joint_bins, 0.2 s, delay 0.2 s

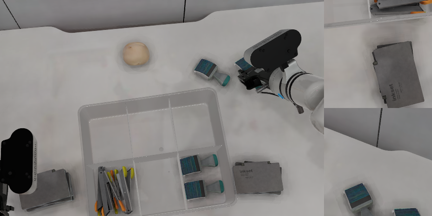R joints 53 92 29 51 56 -24 -156, 528 -180 57, 56 19 -81, 43 -90 9, 37. L joints -48 -59 157 82 -91 -53 58, 311 335 96, 0 1 -100, -100 2 0, 62. Camera 162 54 939, 32 -3 -95, -10 -99 0

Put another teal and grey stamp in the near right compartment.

124 116 128 143 183 132 62 86 128 128 128 128 128 128 128 254
